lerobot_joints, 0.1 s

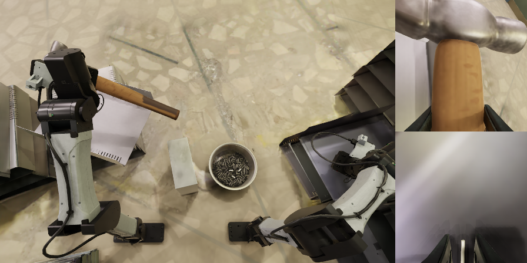R joints -57 95 86 -60 -11 -25, 233 -530 179, 35 -19 -92, -50 -87 -1, 22. L joints 2 100 131 -61 -30 -61, 435 328 443, 73 52 -44, 66 -40 64, 39. Camera 67 -17 881, 40 1 -92, -1 -100 -1
{"right_j1.pos": -56.9, "right_j2.pos": 94.5, "right_j3.pos": 85.5, "right_j4.pos": -60.0, "right_j5.pos": -11.0, "right_j6.pos": -25.1, "right_grip.pos": 22, "left_j1.pos": 2.1, "left_j2.pos": 100.2, "left_j3.pos": 130.7, "left_j4.pos": -60.8, "left_j5.pos": -29.7, "left_j6.pos": -61.2, "left_grip.pos": 40}

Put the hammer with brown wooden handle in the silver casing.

{"right_j1.pos": -56.9, "right_j2.pos": 94.5, "right_j3.pos": 85.5, "right_j4.pos": -60.0, "right_j5.pos": -11.0, "right_j6.pos": -25.1, "right_grip.pos": 22, "left_j1.pos": 6.4, "left_j2.pos": 100.3, "left_j3.pos": 126.5, "left_j4.pos": -58.3, "left_j5.pos": -26.5, "left_j6.pos": -62.3, "left_grip.pos": 0}
